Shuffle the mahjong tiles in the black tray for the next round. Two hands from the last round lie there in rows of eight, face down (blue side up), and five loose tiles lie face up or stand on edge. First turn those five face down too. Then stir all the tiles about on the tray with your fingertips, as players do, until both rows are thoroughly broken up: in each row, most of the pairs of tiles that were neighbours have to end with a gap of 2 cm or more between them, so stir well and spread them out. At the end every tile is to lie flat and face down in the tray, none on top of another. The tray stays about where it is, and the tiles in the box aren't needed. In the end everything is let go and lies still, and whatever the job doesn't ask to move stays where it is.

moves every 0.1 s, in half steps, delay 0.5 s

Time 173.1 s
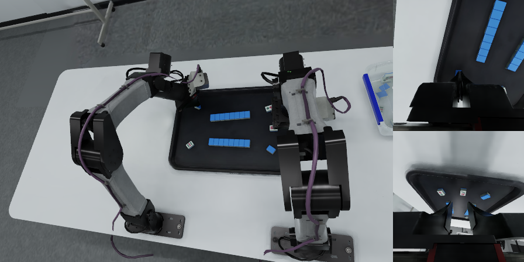C560 R496699335491599510492510401039 L433703364558580512517503401000

R495506507 L471444510503496504500
R495506505 L473462506501496504500
R495506505 L484506486491500507500
R495506505 L496542470481504509500
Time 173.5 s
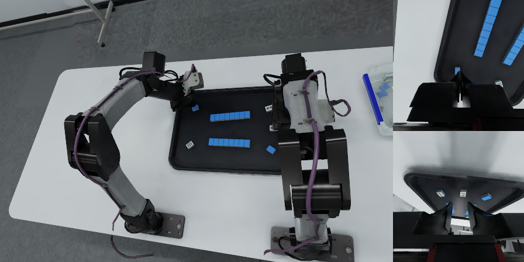C560 R495701335489599511491510401039 L431699364558580512517502401000

R495506505 L498542470483504508500
R495506507 L492540473483504508500
R495504505 L491538477483502508500
R496504503 L489534481485502508500
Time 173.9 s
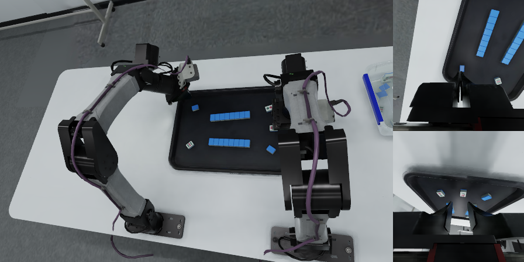C560 R495701335489599511491510401039 L430691366559579516518506402000

R496504503 L489532481485502508500
R496504503 L487534482485502508500
R496504503 L489534481485502508500
R496504501 L490532483485502508500
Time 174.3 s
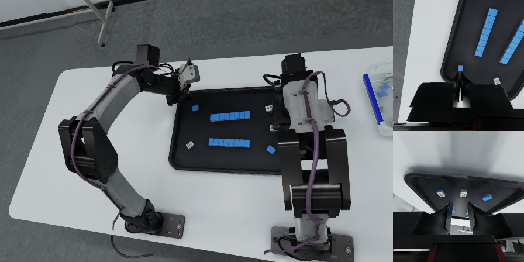C560 R495701336489599511491510401039 L431692365559580514517505402000

R496504501 L489532481485502508500
R496502501 L490532483487502508500
R496502501 L488532484487502508500
R496502501 L490532483487502508500
R496502501 L490532483487502508500
R496502501 L490532483487502508500
L490532483487502508500
L490532483487502508500
L490530485487502508500
L490522489491502507500
L491510495497500505500
L494502499
L494500501
L494500501
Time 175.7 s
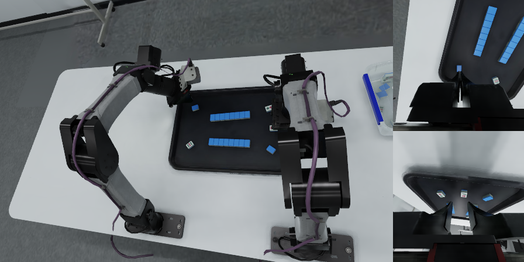C560 R495701336488599511490510401039 L430694364558581511517502401000

R501504496496502499500 L492500501
R503508494490502499500 L494500501
R503524492488504498500 L494500501
R503536492488504498500 L492500501
R503534490488502498500 L494500501
R503532490488502498500 L494500501
R505524489490500497500 L494500501
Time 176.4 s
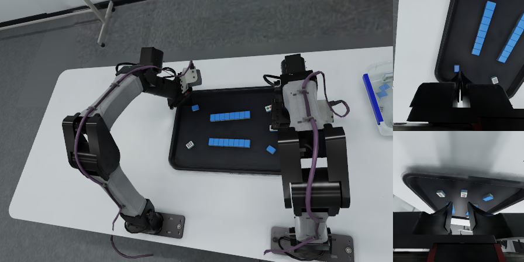C560 R495702336488599510490509401039 L430696362557581508516499401000

R505518491494500499500 L494500501
R505512493496500499500 L494500501
R505510493 L494500501
R505510493494500499470 L494500501
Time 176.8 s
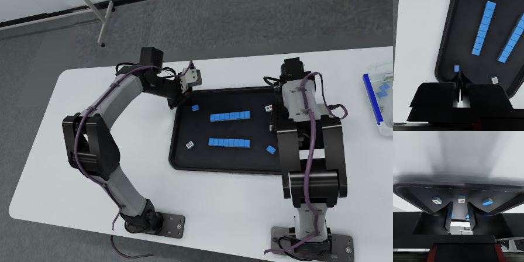C560 R494707335488599505489503401039 L430696362557581508516499401000

R505512491494500499470 L494500501
R505508493495500497482
R507504495497500496493
R507490489493500495494
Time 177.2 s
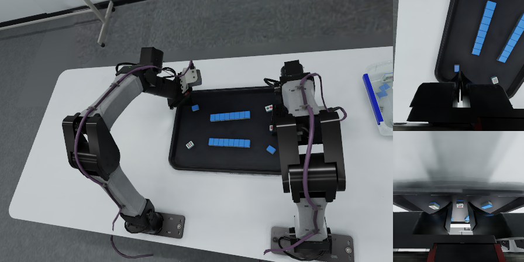C560 R494710334488599501489499401039 L430696362557582508516499401000

R508474483491500495494
R513440478490498489490
R517406477492496483490
R526392486497486464490
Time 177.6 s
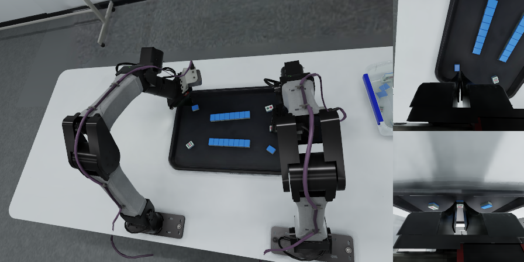C560 R494710333487599500489499401015 L430697362556582509517499401000

R535388487501478447490
R539426491500464425490
R548462495497456406490
R547480502506452394490
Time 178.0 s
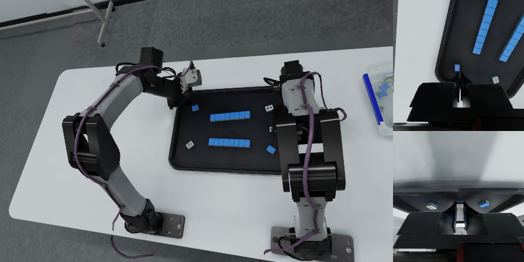C560 R494708332487599497489495401016 L430697363556582509516499401000

R546484514515452389490
R541464523531452389490
R539446531543454391490
R531444536551456400490
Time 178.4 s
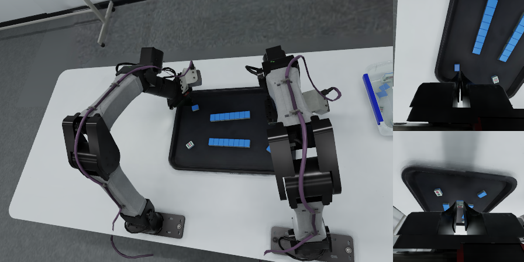C560 R494697335510599500501500400015 L430697362556582509516499401000

R522438543558460409490
R517442538558464423490
R509448533557468432490
R509464523547474445490
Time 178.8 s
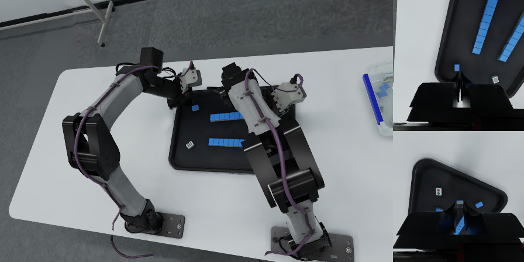C560 R493697335552584516529500404015 L430697362556582509516499401000

R510480515538478452490
R514480510528488466490
R513478508519494477490
R506474511512498488490
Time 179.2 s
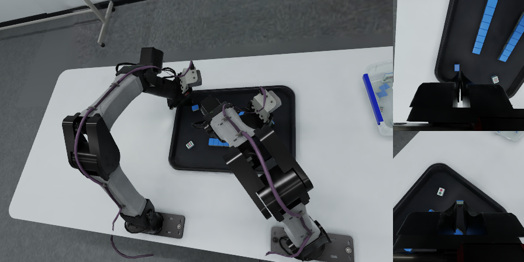C560 R492699335573553544552500414015 L430697362556582509516499401000

R503482506505500495490
R505480503505500493490
R505480503503500494490
R506480503503500494490
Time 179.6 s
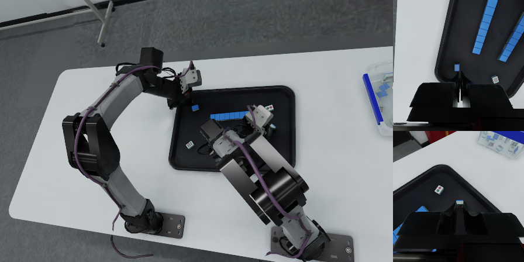C560 R492702334574535558562498422015 L430697362556582509516499401000

R507480505505500493490
R507480505505500493490
R506480503505500493490
R508480503503500492490
R508480503503500492490
R508480503503500492490
R508480503503500492490
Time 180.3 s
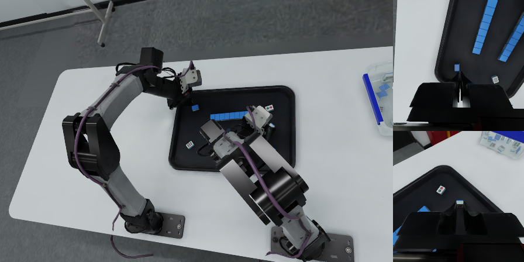C560 R492703334573534559563500422015 L430697362556582509516499401000

R508480503503500492490
R508480503503500492490
R508480503503500492490
R510488503505502489490
R511498505504502487490
R511502507507502489490
R509506509509502489490
R511504507509502491490
R511500505507502491490
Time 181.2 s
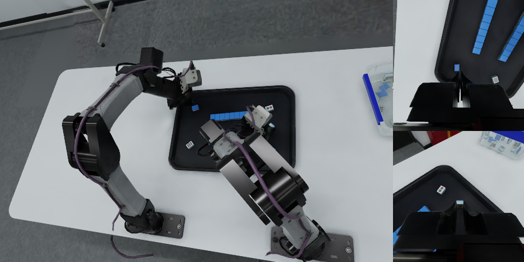C560 R492702334573534559563500422015 L430697362556582509516499401000

R508498501501502496530
R504498497498500498530
R508494499493500505523
R514488500486500512500
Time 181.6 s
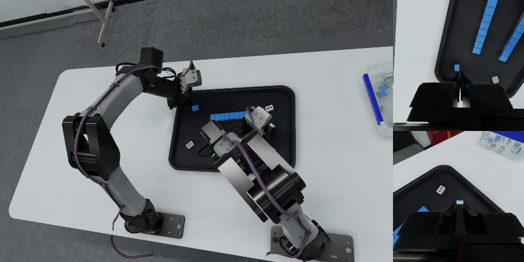C560 R492704335574532560563500422015 L430697362556582509516499401000

R509478507475498526500
R506466515469496537500
R506468517460494548500
R504476516453490557500
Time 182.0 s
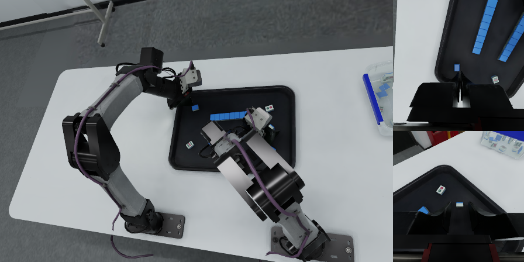C560 R492705335573532560563500423044 L430697362556582509516499401000

R509494509451490555500
R511508505451492553500
R507516505460494544460
R507520509468496533460
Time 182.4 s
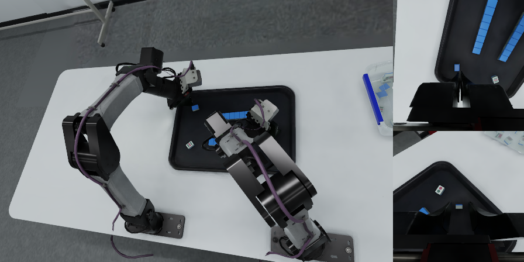C560 R493704336568547556563500423044 L430697362556582509516499401000

R507526505480498519475
R505522503489500510500
R498502486496504503500
R494492471499506496500
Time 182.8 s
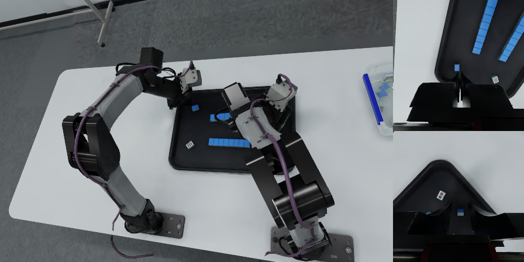C560 R497703340552573544563502422035 L430697362556582509516499401000

R484490458499508496500
R475486451501508494500
R471474453503508495500
R474468457503508495500
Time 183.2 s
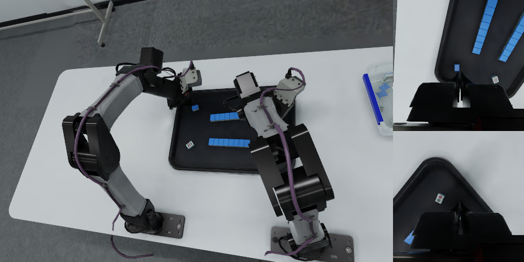C560 R499706341544582537563501422000 L430697362556582509516499401000

R480456472506508497500
R484446488506506499500
R495440493502506502500
R499434496500504502500
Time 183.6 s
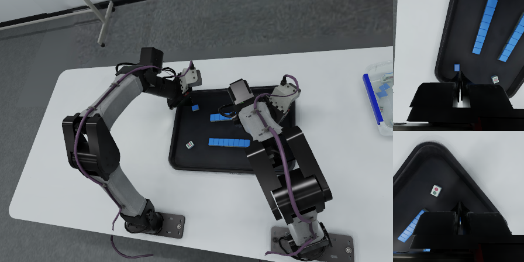C560 R494707336545582536563499423000 L430697362556582509516499401000

R502446498489512512500
R503462495477520523500
R497476510468532543538
R497496521457540556538
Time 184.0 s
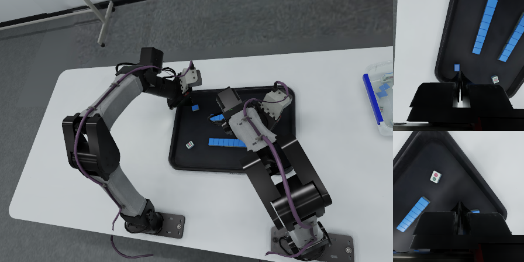C560 R489705332545582535564498423000 L430697362556582509516499401000

R493504539458548573527
R489500552461552582500
R497496565473554584500
R502496570481552581500
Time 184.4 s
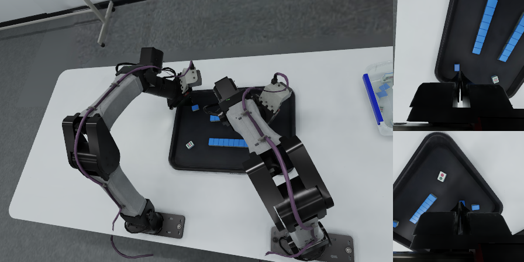C560 R488698334540586531561500420005 L430697362556582509516499401000

R505500554489540564500
R504504544497528549500
R492502515495512525500
R486502504497502506500
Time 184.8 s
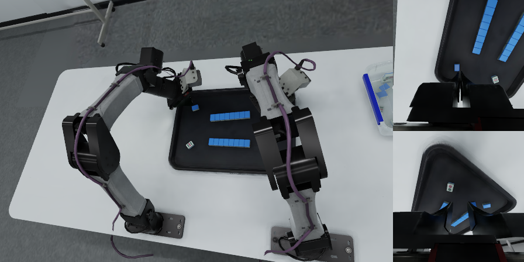C560 R491699346515598511539504408038 L430697362556582509516499401000

R486498504
R491496505
R495496505
R499496504
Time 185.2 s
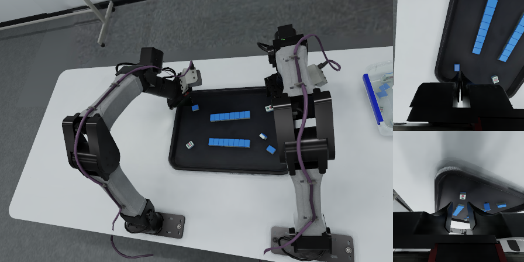C560 R495702354490599506519508402038 L430697362556582509516499401000

R499496504
R499496506
R499496504
R499496504
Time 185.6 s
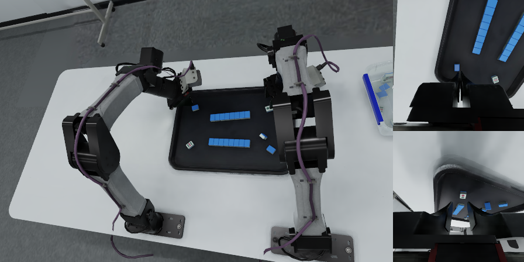C560 R494702354488599505519508402038 L430697362556582509516499401000

R499496504
R499496504
R499496504
R499496504
R498498502
hold
R499502496
R499502494
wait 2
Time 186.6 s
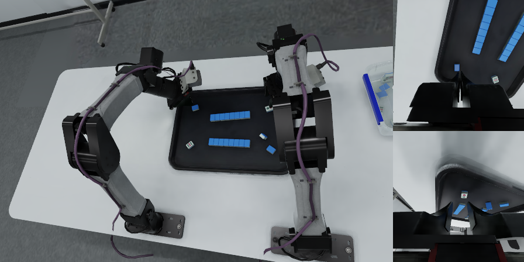C560 R494701355488599507519509402038 L430697362556582509516499401000

hold
R500498500
R500496502496500499500
R498518500494502501500
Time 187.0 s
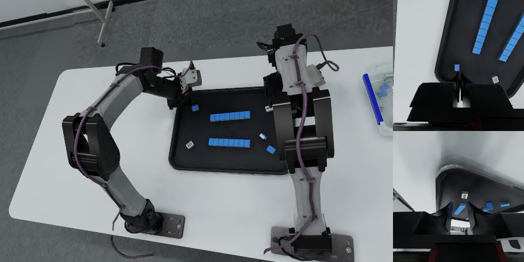C560 R494702355488599506518508402038 L430697362556582509516499401000

R497542494492502501500
R496552484490502499500
R495552480488500500500
R498542484492500499500
R497532490494498501500
R499526492
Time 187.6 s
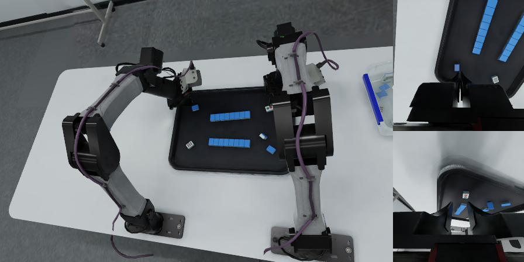C560 R494702356488599505517507402038 L430697362556582509516499401000

R499524494496498501500
R499522494496498501470
R499522494498498500470
R499514496498498500483
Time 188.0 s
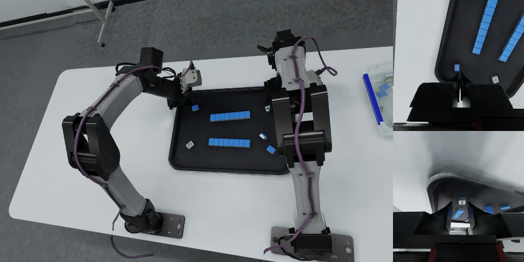C560 R494708354488599498517500401038 L430697362556582509516499401000

R499510496500498500494
R499494490498498500494
R498480486496498499494
R502440484497494494490
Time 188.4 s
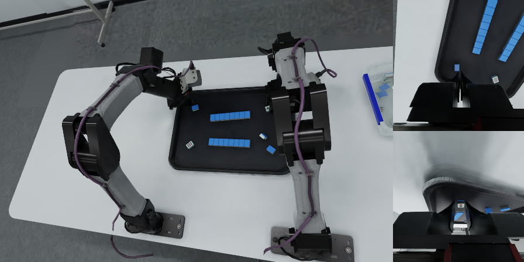C560 R493710353488599496517498401020 L430697362556582509516499401000

R506402485501490492490
R513390494511476476490
R520392497517464461490
R520418511530446441490
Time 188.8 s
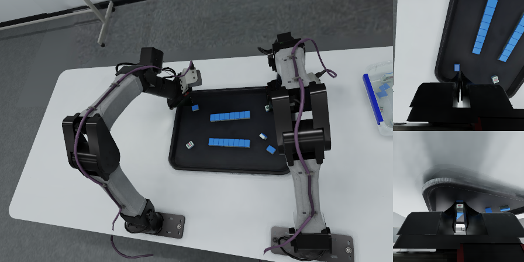C560 R493710353488599496517498401015 L430697362556582509516499401000

R520446530542436427490
R518452540554430420490
R518450554565428418490
R515436565578430423490
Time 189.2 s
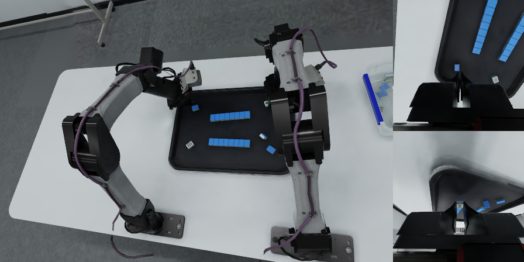C560 R494703353491599495519497402015 L430697362556582509516499401000

R510420575589432429490
R504406576598434436490
R497394577605434443490
R490388570609436453490
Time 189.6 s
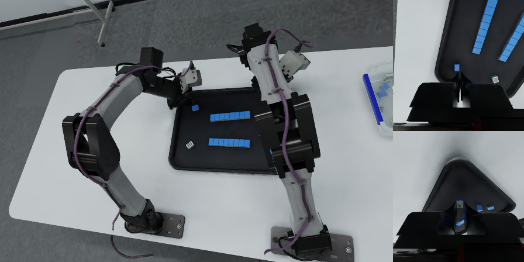C560 R492696354522597513551500414015 L430697362556582509516499401000

R483380565612438460490
R487392550607438471490
R488402532604438476490
R494438517584444482490
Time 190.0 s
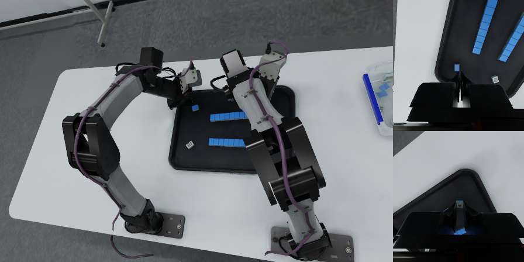C560 R491695355537578551580501440015 L430697362556582509516499401000

R499468506567452487490
R509470507549468491490
R508470513536482495490
R498466512524492499490
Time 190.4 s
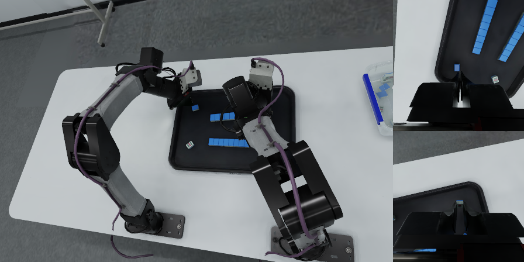C560 R490694357527552581594502467015 L430697362556582509516499401000

R494478503514498500490
R498482498510500501490
R500482500510500501490
R500482500510500501490
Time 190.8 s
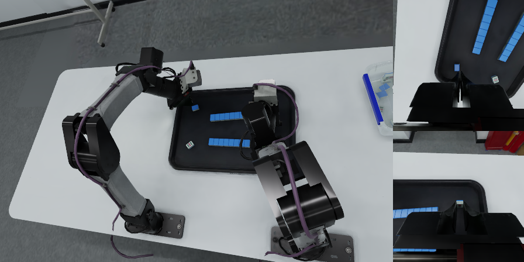C560 R491700353513538592599499486015 L430697362556582509516499401000

R500482500510500499490
R500482500510500499490
R500482500510500499490
R502482500510502501490
R502482500510502501490
R504482501510502501490
R504482501512502500490
R504480501512502500490
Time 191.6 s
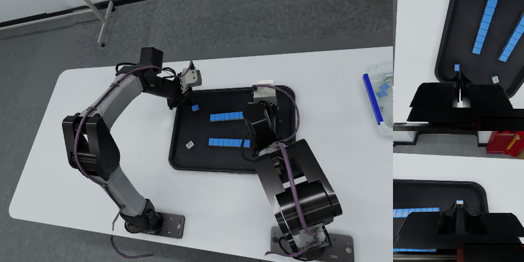C560 R490700353511536593599499488015 L430697362556582509516499401000

R505480503512502500490
R503476506512502500490
R503476506512502500490
R501478510517502504490
R500482514521500507490
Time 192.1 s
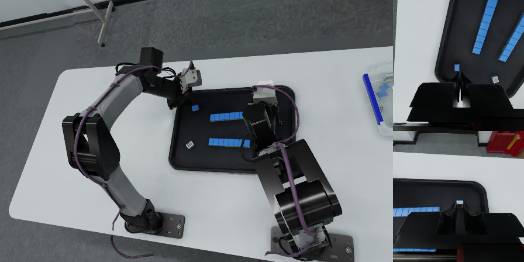C560 R490700353511536593599499489015 L430697362556582509516499401000

R504488514525502503490
R508490513528504498490
R506484513526502500490
R504480512522502501490
R501484504510500501530
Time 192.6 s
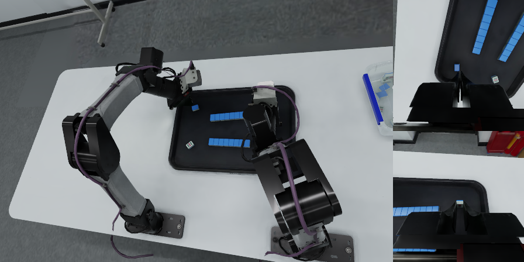C560 R490701353511536593599499489015 L430697362556582509516499401000

R500490502504500501530
R501486504494498503523
R501478506486498504500
R503478504469498506500
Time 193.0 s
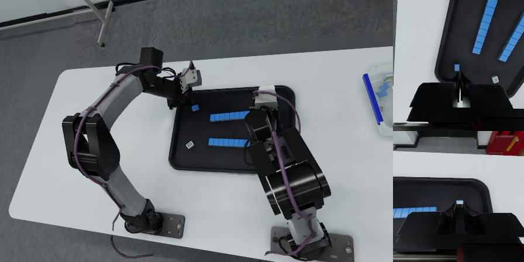C560 R490704353511532594599500488015 L430697362556582509516499401000

R505488493451498509500
R511504488431500510500
R511524478415500512500
R510526483417500512500
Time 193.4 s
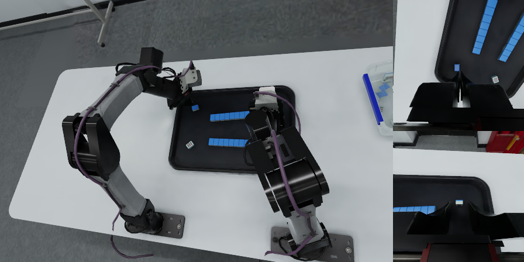C560 R490706353512535593599499488044 L430697362556582509516499401000

R508532485421500511500
R507538491439500510460
R506528503457500508460
R503510508479500507474
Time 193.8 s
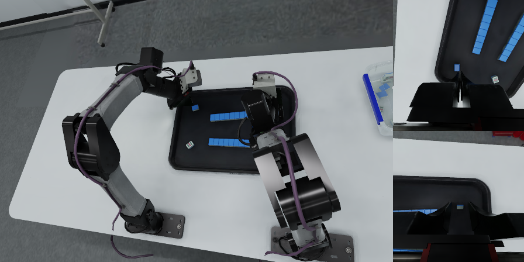C560 R490704356510555583599499489044 L430697362556582509516499401000

R498496516497500505500
R497478506511502505500
R496464503521502503500
R498462484520504501500
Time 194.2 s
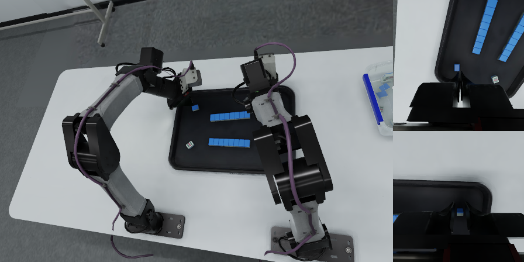C560 R491706360508579561599499489013 L430697362556582509516499401000

R498458470520504501500
R496460456514504500500
R497464450508504499500
R499462462508504501500
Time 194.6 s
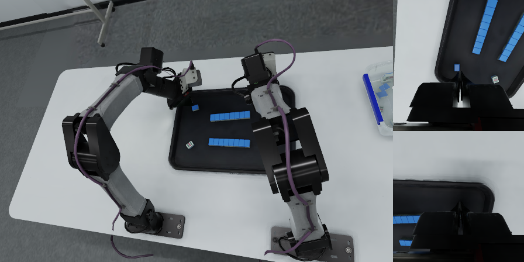C560 R491708360507583555599499489000 L430697362556582509516499401000

R502464469506502499500
R504446487506504501500
R505430503508506501500
R508418501512522500500
